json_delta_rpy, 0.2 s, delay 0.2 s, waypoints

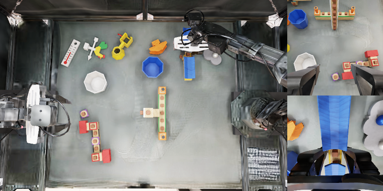R 256 -184 49, 0 1 -100, 1 -100 -1, 32. L -6 236 270, 0 -58 -81, -100 0 0, 55. Camera -8 10 864, 10 -1 -100, 1 -100 1

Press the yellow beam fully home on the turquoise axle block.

{"right": {"position": {"x": -0.3, "y": 0.0, "z": 10.3}, "rotation": {"roll": -0.6, "pitch": -0.3, "yaw": -0.3}, "grip": 0.28}, "left": {"position": {"x": 0.5, "y": 0.6, "z": -0.2}, "rotation": {"roll": 0.1, "pitch": 0.0, "yaw": 0.2}, "grip": 0.90}}
